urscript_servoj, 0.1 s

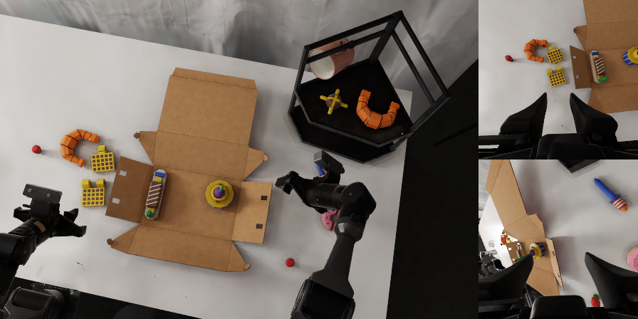R joints -9 111 -80 42 68 -20, 400 -246 107, 15 57 -81, -13 -80 -59, 94. L joints -1 52 -35 -5 46 6, 223 282 162, 50 -3 -86, -7 -100 0, 43. Camera 122 -165 1272, 27 6 -96, 21 -98 0
servoj([-0.1655, 1.9331, -1.3897, 0.7270, 1.1793, -0.3485]) # right
rq_move(14) # right
servoj([-0.0232, 0.9064, -0.6077, -0.0924, 0.8048, 0.1036]) # left
rq_move(144) # left

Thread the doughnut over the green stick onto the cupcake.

servoj([-0.2072, 1.9108, -1.4085, 0.6673, 1.1772, -0.5689]) # right
rq_move(11) # right
rq_move(146) # left
